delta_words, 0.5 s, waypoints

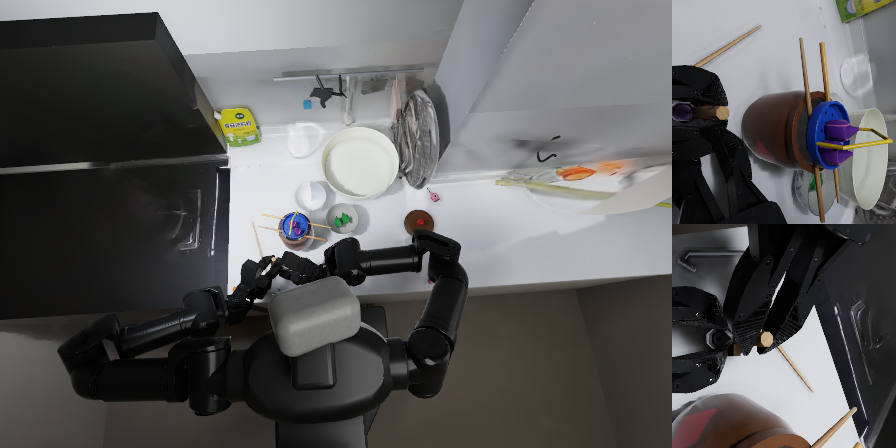R -197 1194 213, -64 72 29, 41 0 91, 22. L -216 1153 228, 31 64 70, 91 0 -40, 14. Camera 1219, -1 96 29, 100 1 0

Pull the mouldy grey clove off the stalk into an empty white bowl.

R right 6 near 5 tipaway 0 close 13 L right 0 close 14
